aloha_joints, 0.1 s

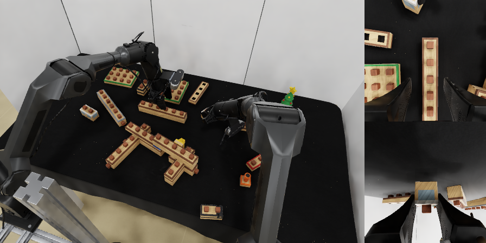R joints 14 131 -82 72 33 73, 474 -88 46, 35 61 -71, -87 49 0, 31. L joints -23 137 -117 -13 67 73, 453 71 74, 1 -26 -97, -100 1 -2, 50. Camera -133 -193 736, 60 20 -77, 32 -95 0
[-0.408, 2.384, -2.046, -0.233, 1.170, 1.280, 0.50, 0.242, 2.293, -1.426, 1.249, 0.569, 1.270, 0.31]

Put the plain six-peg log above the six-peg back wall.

[-0.416, 2.398, -2.044, -0.242, 1.172, 1.278, 0.49, 0.242, 2.293, -1.426, 1.249, 0.569, 1.270, 0.00]
